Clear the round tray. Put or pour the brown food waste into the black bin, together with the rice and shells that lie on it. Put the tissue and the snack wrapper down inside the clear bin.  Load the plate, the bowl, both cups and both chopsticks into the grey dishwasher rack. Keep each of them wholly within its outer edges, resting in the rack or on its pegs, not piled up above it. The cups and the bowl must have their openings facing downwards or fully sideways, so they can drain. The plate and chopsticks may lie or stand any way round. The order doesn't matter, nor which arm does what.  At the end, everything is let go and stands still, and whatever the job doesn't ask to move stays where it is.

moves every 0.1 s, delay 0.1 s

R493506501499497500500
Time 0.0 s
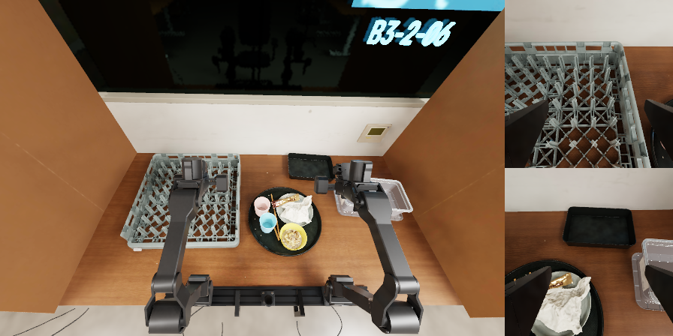C551 R584652359501566575600500499087 L460652358499563578600500501087

R473524501497490501500
R448545497494481502500
R427564488490473502500
R419572474489469502500
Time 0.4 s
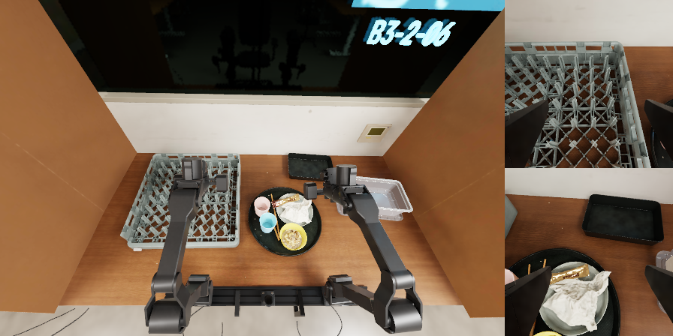C551 R566668358483571568598503522087 L460652358499563578600500501087

R422574459489468502500
R435567451490470502500
R453553454492476501500
R473531469495485500500
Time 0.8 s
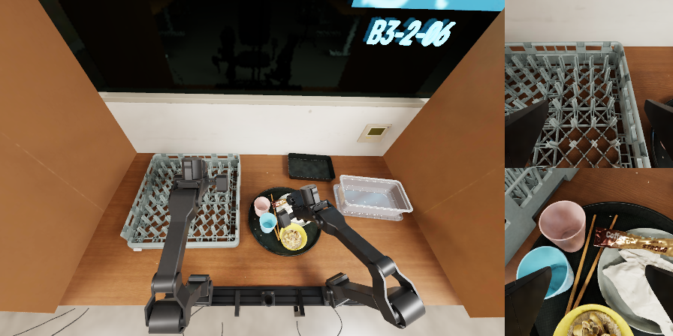C551 R538694342457579544581511558087 L460652358499563578600500501087

R489512487498494500500
R498502498
hold
hold
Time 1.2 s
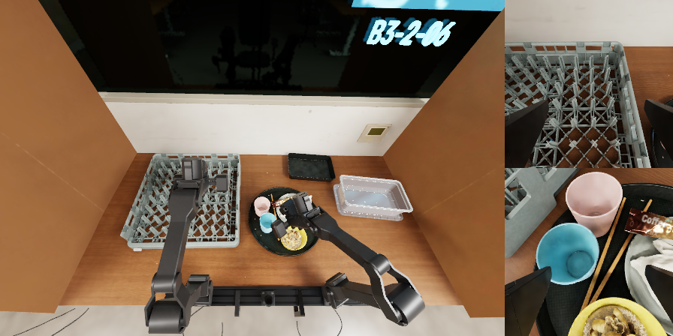C551 R536698339455580541578512561087 L460652358499563578600500501087

hold
R497503502500500501460
R495507504500500500460
R494509505500500500461
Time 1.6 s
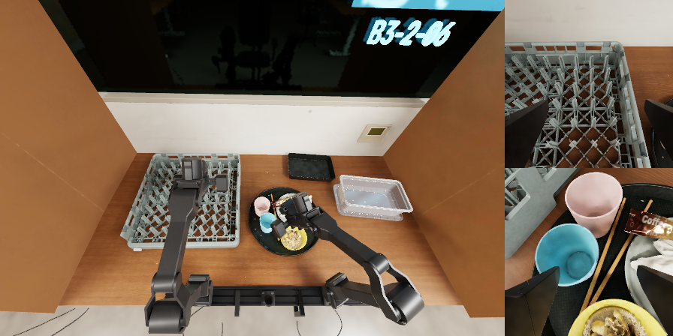C551 R535699339455579541578512562050 L460652358499563578600500501087

R494509504500500500482
R494508505
R494509505
R494509505
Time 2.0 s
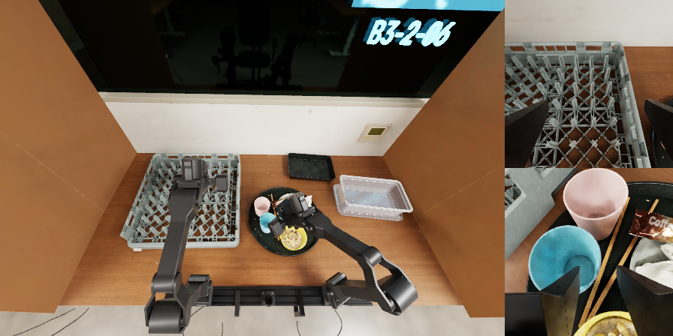C551 R533703341455579541578512562032 L460652358499563578600500501087

R494509505
R495509505
R495509505
R496507503
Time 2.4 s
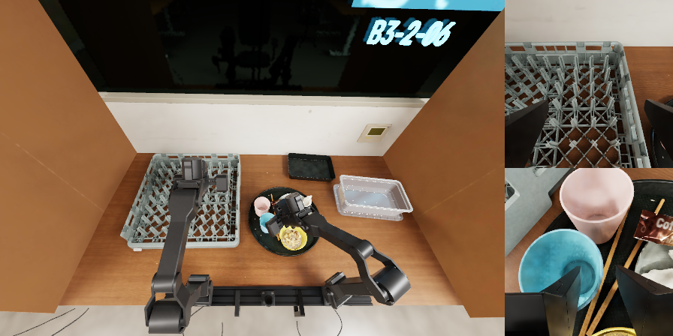C551 R531706343455580541578512562032 L460652358499563578600500501087

R497505502
R498502502501500500468
R500501501501500500468
R500500500500500500484
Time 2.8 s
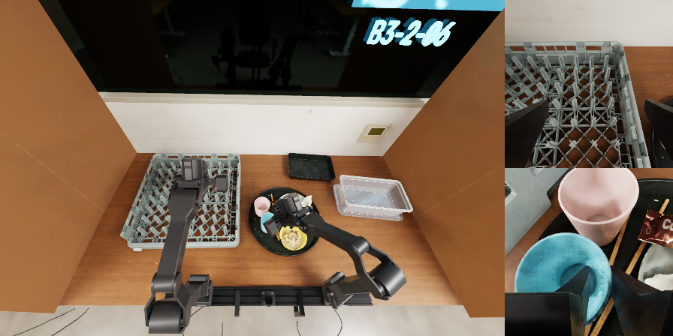C551 R530707344455579541577512562006 L460652358499563578600500501087

R500501500499500500494
R500501500499501500494
R500500500500501500494
R501496500 L504501497502498496500
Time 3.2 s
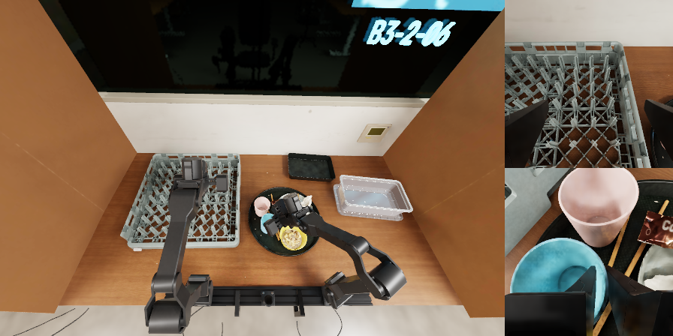C551 R530707344455579541578512562006 L460652358499563578600500501087

R501491500 L507501494504497491500
R500487500 L509502493505496488500
R499486501 L508501493504496489500
R498487500 L509502492504496489500
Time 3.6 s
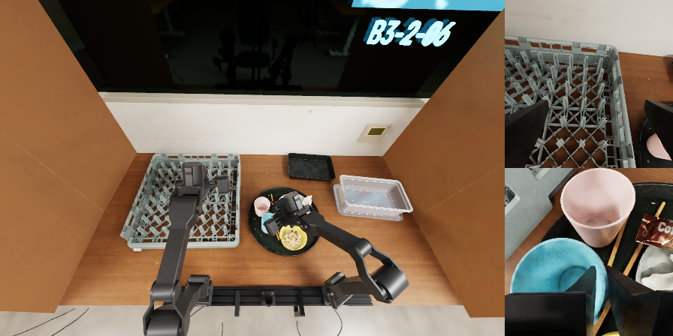C551 R530704344455580541578512562006 L463653356504559581599486506087

R498488500 L509502492504496488500
R497488500500503504494 L509502492504497488500
R496486500499506509494 L509501492504497488500
R495487499498509512494 L510501493504497488500
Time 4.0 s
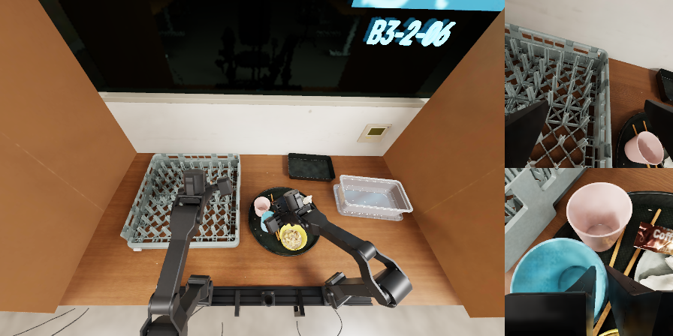C551 R529699344453577543580516558006 L467654353508554584595470510087

R494488498498509513494 L509501493504497488500
R494488498498509513494 L509501493504498488500
R494488498498509513494 L509501492503498488500
R493488498498508513494 L509501492503498488500
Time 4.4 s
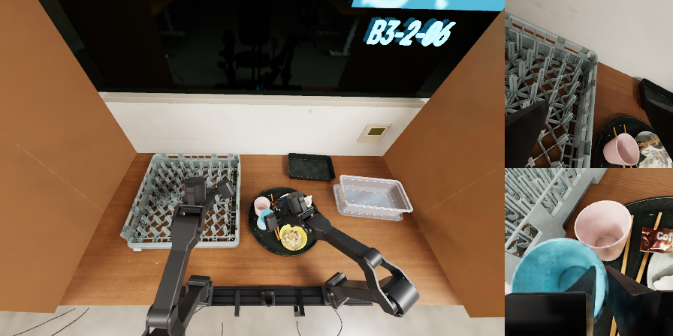C551 R527695343446569548582531547006 L470654350513548587588454512087

R494489498497508513494 L509501492503498488500
R493488497496507514494 L509502493503499488500
R493488497496507514494 L509502493502499488500
R493488498496506514494 L509502492502499488500
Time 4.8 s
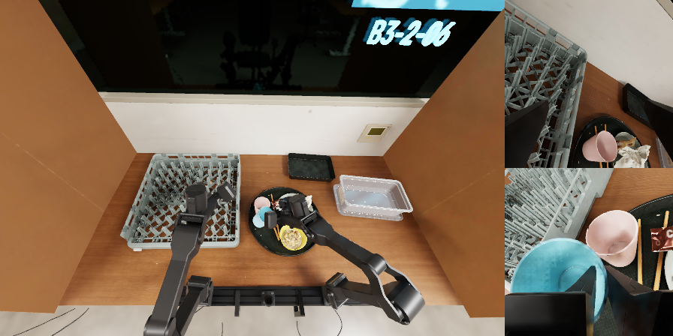C551 R524691342440561551580548537006 L474655347519543588579439512087

R494488498496506514494 L509501492502499487500
R494488498496506514494 L509501492502500487500
R494488498496506515494 L509501492502500487500
R494488497496505515494 L510502492502500488500
